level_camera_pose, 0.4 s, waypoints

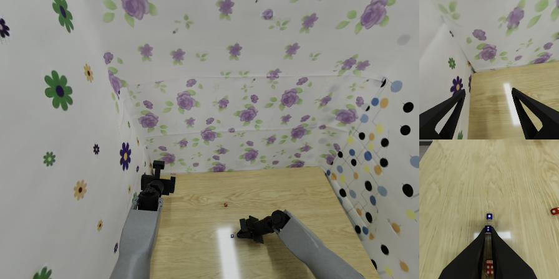R 135 908 269, -71 71 -5, -6 1 100, 11. L -216 722 448, -6 60 79, 99 14 -3, 89. Base. Camera 930, 0 73 69, 100 0 0
R534727317429571495494501600011 L446680362494560579599514497089 B500500500

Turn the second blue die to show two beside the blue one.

R534729318429571495494501600007
